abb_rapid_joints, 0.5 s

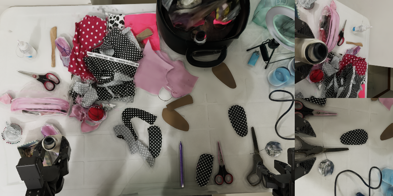R joints 67 -21 -42 -155 -65 67 -19, 145 -361 115, 38 -3 -92, -5 -100 1, 43. L joints 53 26 15 -157 42 48 25, 291 260 170, 76 -1 -65, -2 -100 -1, 49. Camera 224 0 1029, 18 -2 -98, -12 -99 0
T_ROB_R: MoveAbsJ [66.6,-21.1,-42.3,-155.0,-64.6,67.1,-19.2], vmax, fine, tool0;
T_ROB_R: g_MoveTo 43.3;
T_ROB_L: MoveAbsJ [52.5,26.2,14.6,-157.2,42.0,48.1,24.8], vmax, fine, tool0;
T_ROB_L: g_MoveTo 48.8;

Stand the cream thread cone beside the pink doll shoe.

T_ROB_R: g_MoveTo 44.1;
T_ROB_L: MoveAbsJ [64.6,28.0,1.2,-142.2,23.2,22.4,17.1], vmax, fine, tool0;
T_ROB_L: g_MoveTo 32.8;
